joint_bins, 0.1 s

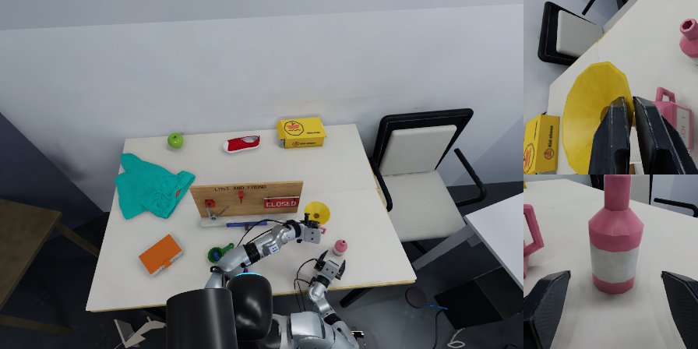R joints 5 -42 24 -10 40 -22 -57, 258 -318 41, 80 -58 -13, -59 -81 -1, 68. L joints -99 -3 -61 41 -16 22 -23, 335 -238 189, 35 -82 -46, -71 9 -69, 7. Camera -82 -23 1177, 55 -2 -84, -5 -100 -1

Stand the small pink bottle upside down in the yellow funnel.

128 128 128 128 128 128 128 220 129 128 128 128 128 127 129 0
